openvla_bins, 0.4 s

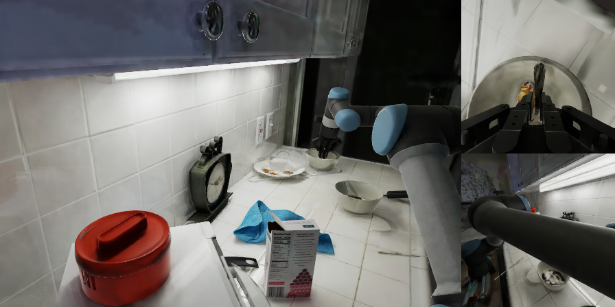R 405 4 1303, -4 81 59, 100 0 7, 9. Camera 500, 2 -94 -34

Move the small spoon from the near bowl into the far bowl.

128 128 128 128 128 128 0
